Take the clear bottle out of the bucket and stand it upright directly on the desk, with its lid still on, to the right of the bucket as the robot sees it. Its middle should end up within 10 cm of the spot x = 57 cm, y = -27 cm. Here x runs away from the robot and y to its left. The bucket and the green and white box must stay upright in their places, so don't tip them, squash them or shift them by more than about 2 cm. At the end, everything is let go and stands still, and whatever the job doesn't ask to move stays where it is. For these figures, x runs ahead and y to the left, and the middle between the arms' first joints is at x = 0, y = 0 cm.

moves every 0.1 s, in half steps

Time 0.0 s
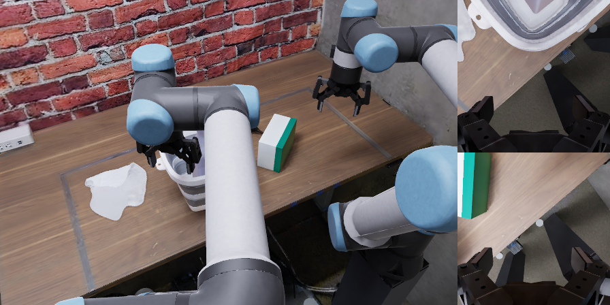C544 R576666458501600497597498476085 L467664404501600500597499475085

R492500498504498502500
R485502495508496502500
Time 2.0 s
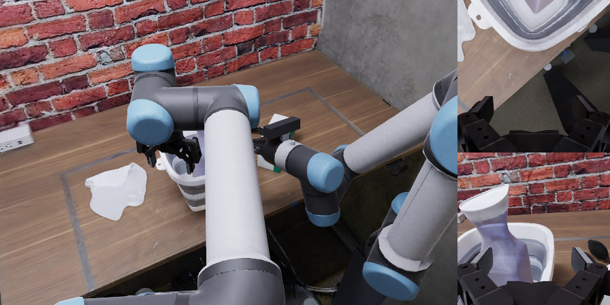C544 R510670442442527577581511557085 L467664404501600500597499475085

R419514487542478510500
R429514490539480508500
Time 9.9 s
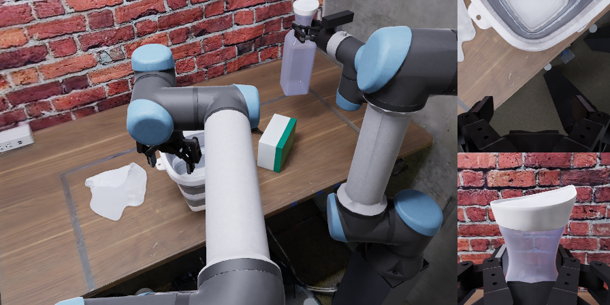C544 R558636533452505588588500548048 L467664404501600500597499475085

R518606518498502499490
R506610505
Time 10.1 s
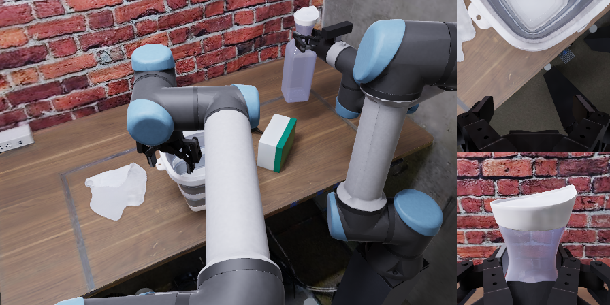C544 R559643534453505588588499547048 L467664404501600500597499475085

R502612501
R501610498
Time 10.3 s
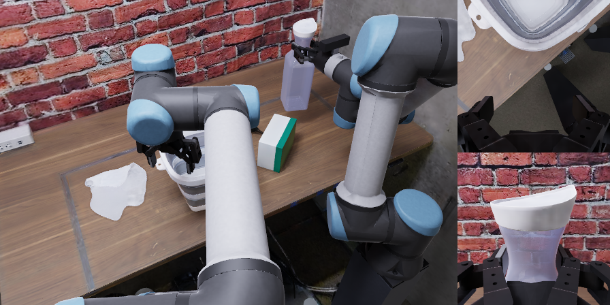C544 R560655535453505588588499547048 L467664404501600500597499475085

R500608500
R501594498
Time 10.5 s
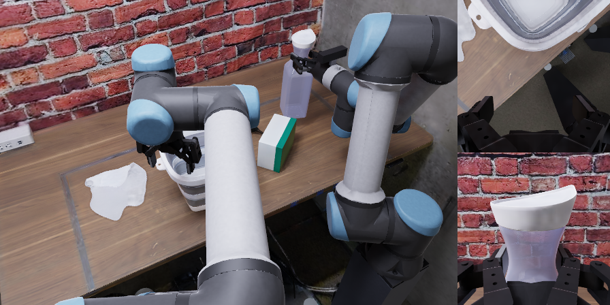C544 R560662535453505588588499547048 L467664404501600500597499475085

R498580499
R499556497
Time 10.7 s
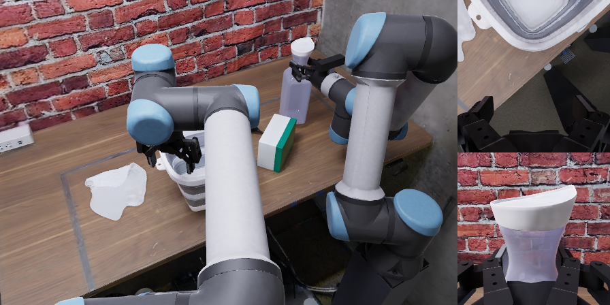C544 R560671535453505588588499547048 L467664404501600500597499475085

R499542497
R499526497
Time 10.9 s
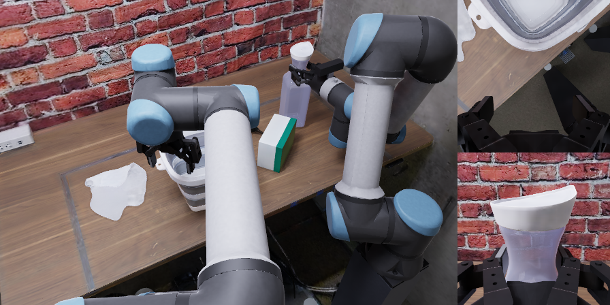C544 R560674535453505588588499547048 L467664404501600500597499475085

R499520497
R499512497
